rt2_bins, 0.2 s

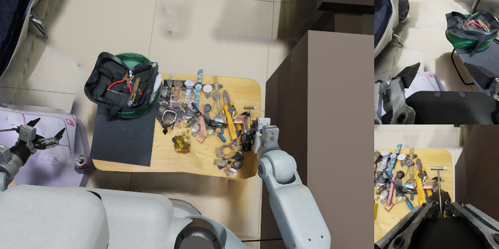R 355 -407 76, 55 7 -83, 11 -99 0, 6. L 292 330 108, 76 -22 -61, -27 -96 1, 101. Camera 136 -178 1120, 19 2 -98, 9 -100 0

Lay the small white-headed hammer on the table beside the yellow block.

0 122 136 130 128 126 138 255 128 128 128 128 128 128 0
